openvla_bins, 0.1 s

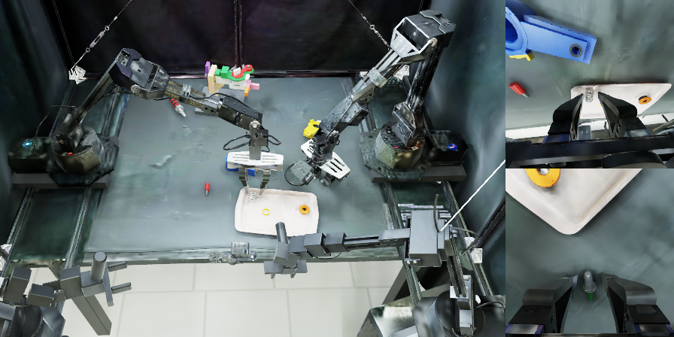R 205 28 1285, 3 63 78, -64 -59 50, 31. L 4 53 1247, 0 82 57, 100 4 -6, 28. Camera 1017, 0 -65 -76

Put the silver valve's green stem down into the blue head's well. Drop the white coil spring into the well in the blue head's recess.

128 128 128 128 128 128 128 128 128 128 128 128 128 122
